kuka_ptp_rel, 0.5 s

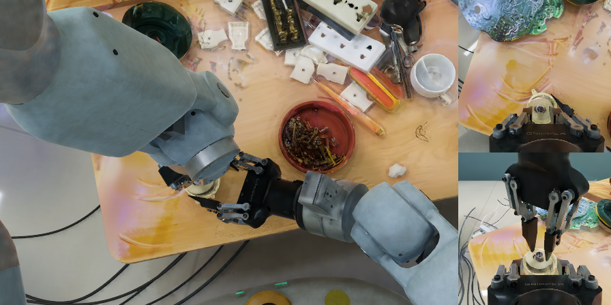R joints -75 72 6 97 -8 -10 -30, 336 46 23, 45 72 -53, 85 -53 0, 52. L joints -43 -91 124 -100 157 -10 -25, 338 50 43, 1 0 -100, 33 -94 0, 27. Camera 124 53 1061, 23 -5 -97, -22 -98 0

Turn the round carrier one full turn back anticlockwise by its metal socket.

R: GRIP(39.5)
L: PTP_REL {A1 0.36, A2 0.03, A3 0.16, A4 0.15, A5 0.17, A6 -0.15, A7 0.21}
L: GRIP(21.6)
